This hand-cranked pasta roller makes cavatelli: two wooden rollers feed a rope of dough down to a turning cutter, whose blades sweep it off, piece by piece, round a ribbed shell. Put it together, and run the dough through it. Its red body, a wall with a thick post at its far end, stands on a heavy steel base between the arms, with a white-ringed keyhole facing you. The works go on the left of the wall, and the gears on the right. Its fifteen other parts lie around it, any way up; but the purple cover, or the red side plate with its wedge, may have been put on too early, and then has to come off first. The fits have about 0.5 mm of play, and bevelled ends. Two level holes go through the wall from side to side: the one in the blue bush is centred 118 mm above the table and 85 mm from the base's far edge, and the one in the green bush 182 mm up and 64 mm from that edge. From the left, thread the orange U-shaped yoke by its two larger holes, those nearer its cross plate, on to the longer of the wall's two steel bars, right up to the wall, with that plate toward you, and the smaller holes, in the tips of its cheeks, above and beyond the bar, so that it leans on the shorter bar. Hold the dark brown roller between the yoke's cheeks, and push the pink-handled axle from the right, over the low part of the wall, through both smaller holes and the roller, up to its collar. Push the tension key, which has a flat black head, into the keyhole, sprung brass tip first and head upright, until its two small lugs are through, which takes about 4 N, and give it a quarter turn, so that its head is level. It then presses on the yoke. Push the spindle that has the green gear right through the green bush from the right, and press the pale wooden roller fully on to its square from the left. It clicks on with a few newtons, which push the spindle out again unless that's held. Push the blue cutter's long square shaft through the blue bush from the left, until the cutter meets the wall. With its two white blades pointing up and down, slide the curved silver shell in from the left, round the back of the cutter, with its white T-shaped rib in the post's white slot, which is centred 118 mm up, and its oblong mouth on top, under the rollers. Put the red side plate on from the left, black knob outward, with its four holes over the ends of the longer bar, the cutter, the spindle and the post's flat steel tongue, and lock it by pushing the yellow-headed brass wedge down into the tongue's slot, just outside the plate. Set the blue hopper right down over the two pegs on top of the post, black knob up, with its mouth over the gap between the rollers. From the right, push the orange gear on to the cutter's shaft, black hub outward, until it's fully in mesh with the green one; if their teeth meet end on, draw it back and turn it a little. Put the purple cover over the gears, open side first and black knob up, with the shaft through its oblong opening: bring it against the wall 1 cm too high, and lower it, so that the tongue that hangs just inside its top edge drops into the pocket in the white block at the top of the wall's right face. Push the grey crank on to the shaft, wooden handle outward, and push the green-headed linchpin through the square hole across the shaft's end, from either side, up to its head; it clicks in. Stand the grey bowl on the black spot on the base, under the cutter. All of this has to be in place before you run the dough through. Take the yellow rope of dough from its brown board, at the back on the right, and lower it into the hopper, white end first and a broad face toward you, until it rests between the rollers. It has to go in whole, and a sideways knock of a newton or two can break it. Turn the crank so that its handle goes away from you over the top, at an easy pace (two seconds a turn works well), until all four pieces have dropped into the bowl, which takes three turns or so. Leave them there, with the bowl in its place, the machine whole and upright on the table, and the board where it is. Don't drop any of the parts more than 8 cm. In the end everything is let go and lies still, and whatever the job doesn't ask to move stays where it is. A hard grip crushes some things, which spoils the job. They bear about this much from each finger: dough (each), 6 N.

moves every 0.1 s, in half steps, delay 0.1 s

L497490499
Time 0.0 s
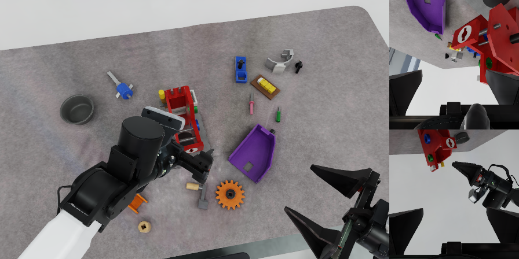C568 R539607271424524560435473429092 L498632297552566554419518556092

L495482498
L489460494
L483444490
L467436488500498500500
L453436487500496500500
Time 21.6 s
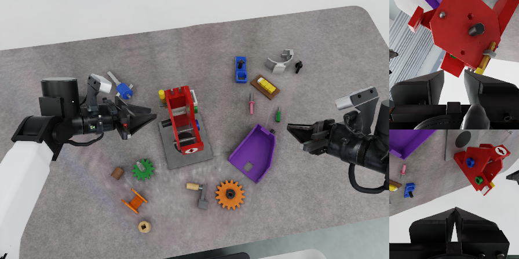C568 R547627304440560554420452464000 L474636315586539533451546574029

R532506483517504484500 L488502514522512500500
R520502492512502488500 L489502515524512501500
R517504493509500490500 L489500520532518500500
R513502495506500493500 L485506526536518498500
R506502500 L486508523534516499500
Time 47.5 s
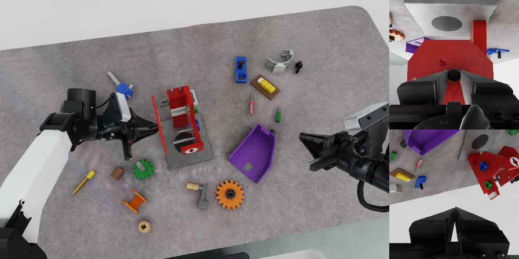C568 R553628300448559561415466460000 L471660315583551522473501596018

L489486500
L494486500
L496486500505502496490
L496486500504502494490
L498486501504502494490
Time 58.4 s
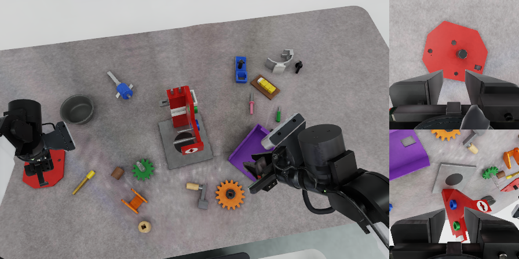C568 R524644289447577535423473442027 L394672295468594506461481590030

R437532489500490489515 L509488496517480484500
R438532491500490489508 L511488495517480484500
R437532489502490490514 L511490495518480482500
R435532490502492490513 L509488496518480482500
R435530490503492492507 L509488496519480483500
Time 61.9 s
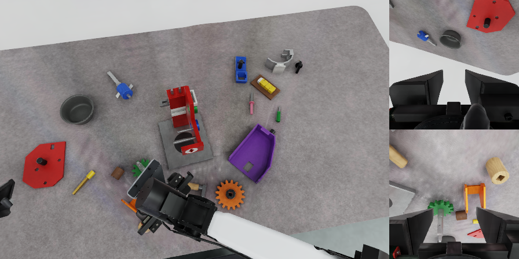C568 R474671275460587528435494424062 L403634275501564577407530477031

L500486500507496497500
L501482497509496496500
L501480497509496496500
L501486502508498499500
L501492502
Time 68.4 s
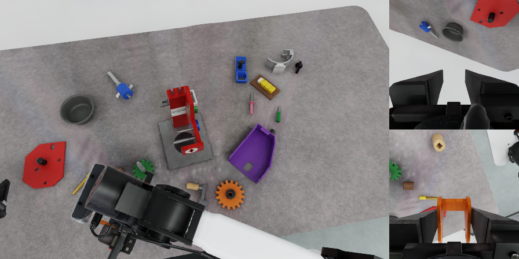C568 R460638258450586494471477407041 L403631274501560580409534475031

R538402456476478510490
R533434465481482506490
R525456472486488504490
R513478484492494501490
R505488491
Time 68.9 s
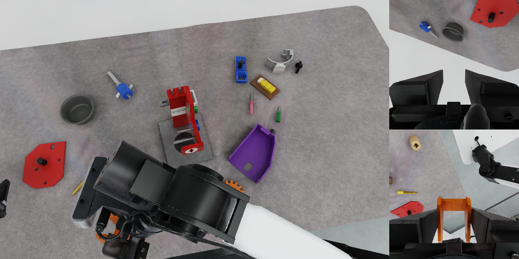C568 R466620252446581476484462409041 L403631274501560580409534475031

R502494495
R500492496
R500492496
R501492497
R500494500
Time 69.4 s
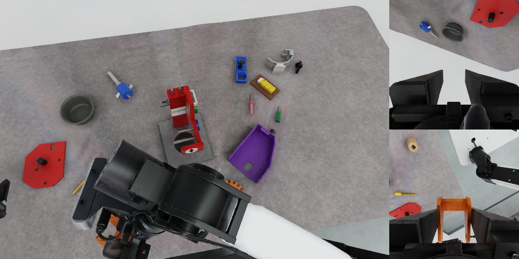C568 R466620251447581474485461409041 L403631274501560580409534475031

R500494500
hold
hold
hold
R510496504502496504490 L501496502502502504500
R520490511503494507490 L503494501505504507500
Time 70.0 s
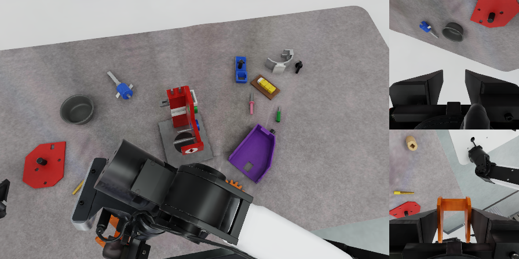C568 R467619251446580474486461409041 L403631274501559580409534475031

R537478526507488517490 L506488504511510515500
R551470533507484523490 L509484505516514522500
R539476525506488519490 L507486506513512516500
R540478518508488520490 L509484505514512518500
R549480519510486524490 L510484504516514522500
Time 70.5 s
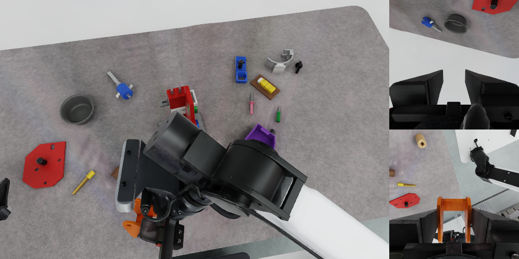C568 R477615256440575472497463407041 L405629274500552585404525485031

R548478521510488524490 L510482504513514521500
R550478521511488528490 L511480506514516522500
R556482520510486530490 L515480505515518526500
R541484515510490524490 L512484504513514521500
R536486513511490526490 L513482505514514522500
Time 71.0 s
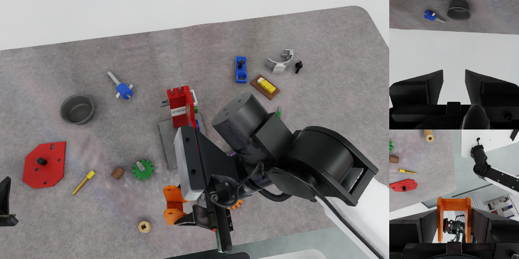C568 R490611262429564472510470405041 L407625275502542591400508498031

R541490515510488528490 L517480504516518528500
R536488520508492525490 L521476504518520534500
R522488510508492520490 L522474506519520535500
R507492501505494511490 L522474506519520535507
R502494499502498506490 L522476506519520535507
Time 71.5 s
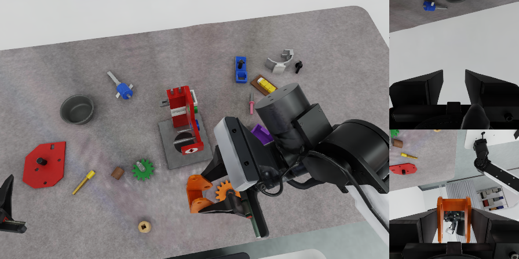C568 R498610266420553472520479404041 L411620276507529595403481513034

R499496498 L525478507518520534507
R499496498 L526478506518520534500
R499496498 L528478504519518535500
R499496498 L528478504519518535500
R499496498 L528478506517518536505
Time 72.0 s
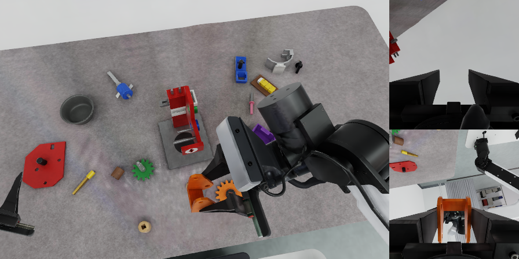C568 R498610266420553472520480404041 L417615277515518597415452522040

R499498498 L528480506516518534505
L530482505518518534506
L530482505519518535500
L530482505521518535500
L532482504521516535500
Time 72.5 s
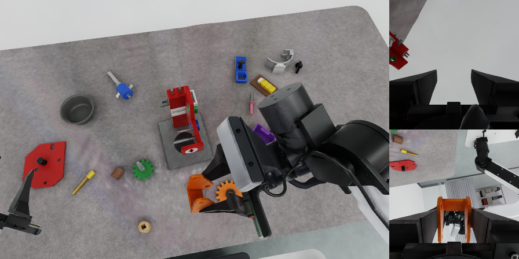C568 R498609266419552472520480404041 L423611279525510596434429524048

L529486503519516531505
L525488503515512526505
L522492502513510521500
L512498502506506510500
L510498502504504509500
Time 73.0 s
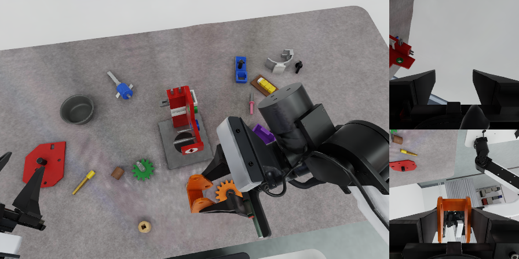C568 R498609266420552472520480404041 L429608279534502594454413519053

L512498504505506511500
L514496503507506512500
L514494503509506511500
L513496501506506510500
L507502501502504506500
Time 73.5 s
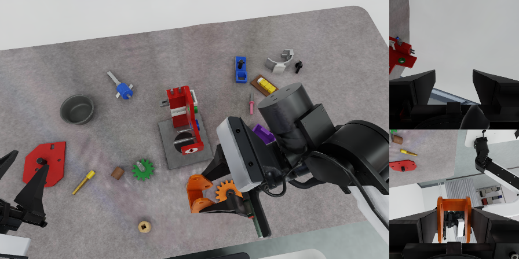C568 R498609266420552472520480404041 L432607280538500592464408515053

L501504502
hold
L498504501
L498504501
L498504501
L500504500
L514498503506504510505
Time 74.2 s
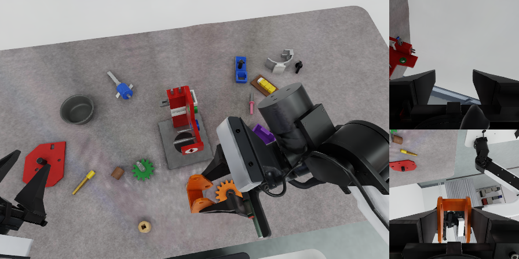C568 R498609266420552472520480404041 L432607280540500592467407514053

L528492504516510524505
L536488503526514531505
L538486502528514532500
L539486499529516533500
L539486499529516533500
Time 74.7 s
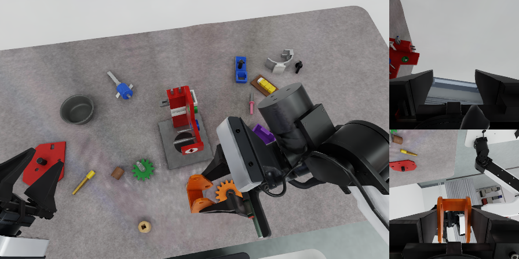C568 R498609266420552472520480404041 L439605281549495587484401503060

L542488498531516533500
L544490497531514533500
L543490495533514532500
L542492496534514529500
L543492495534514529500
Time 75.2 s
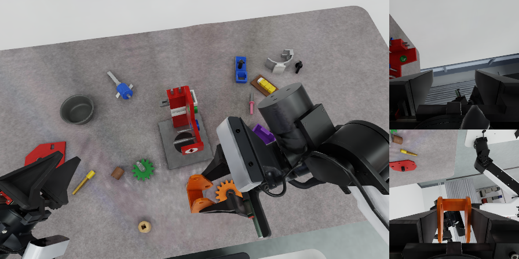C568 R498609266420552472520480404041 L448603281561489578507402481060

L544492492536514529500
L546492490535514527500
L547494489537514526500
L549496488539512525500
L548498486538512523500
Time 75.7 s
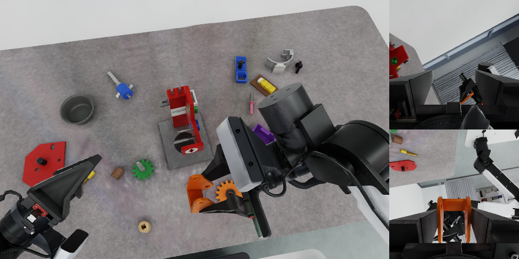C568 R498609266420552472520480404041 L459602279573484566522414455060

L548498485540512523500
L547498483540512523500
L548498480541512520500
L549500477541512520500
L548502476542514517500
